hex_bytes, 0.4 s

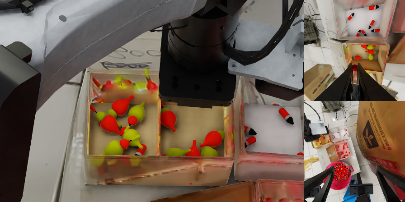R 253 397 213, 15 89 43, 95 -1 -31, 98. L 78 611 463, 5 97 24, -7 25 -97, 13. Camera 703, 5 81 58, 100 -6 0

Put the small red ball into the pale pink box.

8008008008008008000009B39AF6F87837C87D9E9E
